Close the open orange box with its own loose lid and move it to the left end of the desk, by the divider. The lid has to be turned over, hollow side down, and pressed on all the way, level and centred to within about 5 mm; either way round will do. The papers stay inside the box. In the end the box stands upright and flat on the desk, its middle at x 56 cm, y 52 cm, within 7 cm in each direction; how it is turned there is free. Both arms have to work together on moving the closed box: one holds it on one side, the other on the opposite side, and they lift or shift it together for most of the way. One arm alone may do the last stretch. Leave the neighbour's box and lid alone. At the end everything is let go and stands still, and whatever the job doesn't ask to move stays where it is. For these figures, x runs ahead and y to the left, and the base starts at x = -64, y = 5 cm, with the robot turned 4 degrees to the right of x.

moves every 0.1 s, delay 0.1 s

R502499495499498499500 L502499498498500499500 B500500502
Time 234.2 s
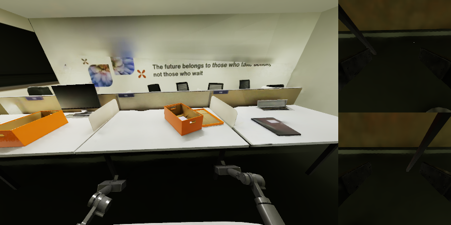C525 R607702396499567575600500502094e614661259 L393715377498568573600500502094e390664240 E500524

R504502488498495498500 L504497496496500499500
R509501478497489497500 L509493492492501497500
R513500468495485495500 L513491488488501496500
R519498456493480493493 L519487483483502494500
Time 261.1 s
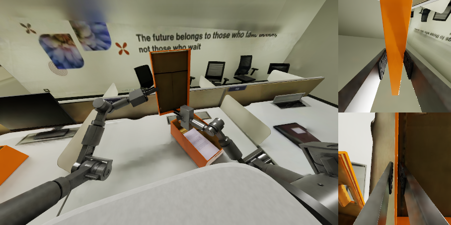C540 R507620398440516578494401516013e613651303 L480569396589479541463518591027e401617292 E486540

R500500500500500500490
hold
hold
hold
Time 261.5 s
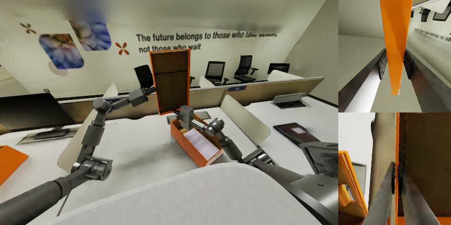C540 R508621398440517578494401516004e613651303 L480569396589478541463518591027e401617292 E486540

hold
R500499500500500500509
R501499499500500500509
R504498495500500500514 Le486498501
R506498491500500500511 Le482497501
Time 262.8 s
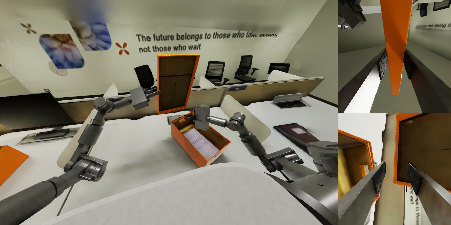C540 R531618390431530566489406531040e641639303 L485572391592485536462487592027e394615293 E486540

R556499504487491498509 L518506484520501513490
R556499503487491498507 L518506484520501513490e485493503
R555498503487492498509 L519510483520500513490e483495502
R553498502487491499507 L521515481520500513490
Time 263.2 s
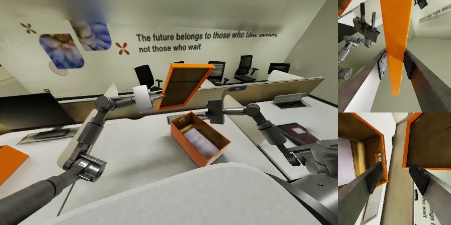C540 R554618392425543549480413546054e661624305 L494574384595493531470452583027e393614294 E486540

R552498501487491499508 L524522479520501513490
R550498498488492498507 L527527478519501513490
R546497496489492498509 L530532476519501512490
R543496493489492499506 L532536474519501512490e495510493
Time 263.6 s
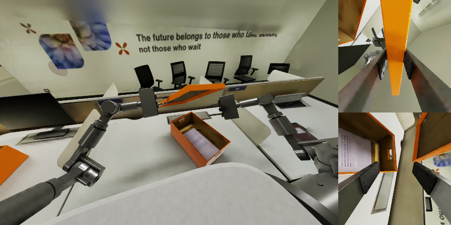C540 R576618392421553530471424558067e667615307 L504582376595504530483425564027e392616292 E486540

R541496491489493499508 L533539472518501512490e494509493
R539497489490493499506 L532539472519501512490
R538496488491493499508 L532540472519501512490
R538496488490493499506 L533540471518502512490
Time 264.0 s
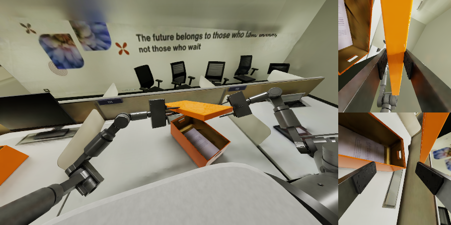C540 R593618389419558513463434565079e668609312 L517597367594513533499408539027e394622289 E486540

R536496488490494498508 L533539471518502512490
R534496489491494498506 L532537472518502512490e528526479
R529497491493494499505e492491516 L527532475514502510490e529525478
R524497492494496500500e491493515 L524527477510502507490
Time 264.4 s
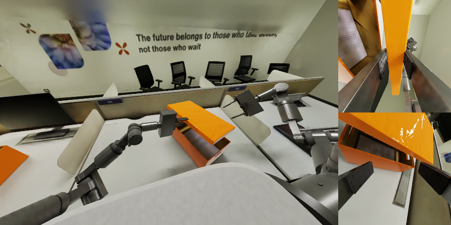C540 R608617384421561497455444570090e667604318 L529612358591521536517402514027e403630283 E486540

R515498494496497500500 L517520482508502505490
R509498497498498500500 L512513485505502503490
R504499499 L507509489e506507492
L505506491e504505494
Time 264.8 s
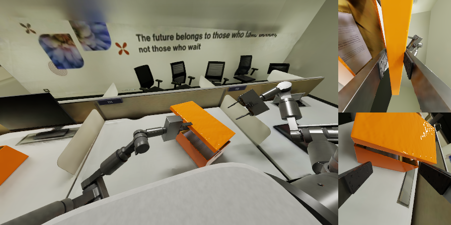C540 R614616382421561491452448571092e665602322 L534617354589524539524403504027e409634279 E486540

L504504492
L504504492
L504504492
L503504492
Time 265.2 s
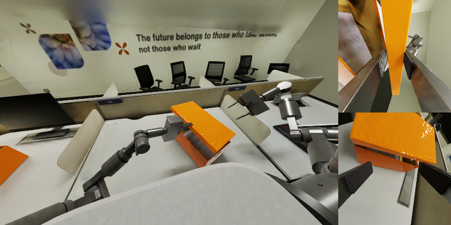C540 R614616382421561491452448571092e665601322 L535617354589523538524403504027e410635277 E486540

L502502495
L502501497
L501501498
hold
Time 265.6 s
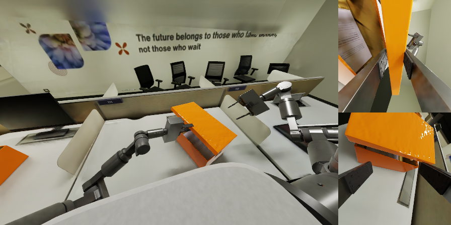C540 R614616382421561491452448571092e665601322 L535618352590523537524403503027e410636277 E486540

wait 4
L501502501500501499490
L503505501
L504511501499502499490
L505515501499503499490
